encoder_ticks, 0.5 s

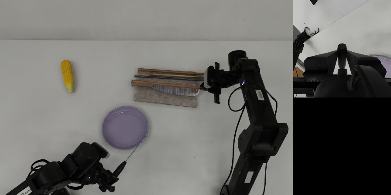R joints -3 120 111 -69 -33 -87, 453 -238 105, 19 55 -81, -98 11 -16, 10. L joints -49 49 49 -61 21 -22, 84 108 136, 2 -57 -82, 54 70 -47, 20. Camera -3 -10 892, 46 1 -89, 1 -100 -1
2015,3409,3310,1264,1669,1062,10,1494,2604,2609,1352,2284,1797,20

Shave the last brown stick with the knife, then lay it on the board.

1991,3590,3512,1227,1662,1014,0,1494,2604,2609,1352,2284,1797,0
